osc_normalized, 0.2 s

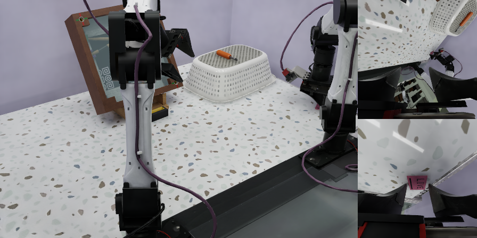R 176 -503 14, 1 0 -100, 48 -88 0, 66. L 316 -19 222, 10 -51 -85, 44 -75 50, 83. Camera -515 570 654, 71 -49 -51, -57 -82 0

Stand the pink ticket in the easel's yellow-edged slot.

[-0.001, 0.000, -0.001, 0.011, -0.001, -0.004, 0.30, 0.000, 0.000, 0.000, 0.000, 0.000, 0.000, -0.95]
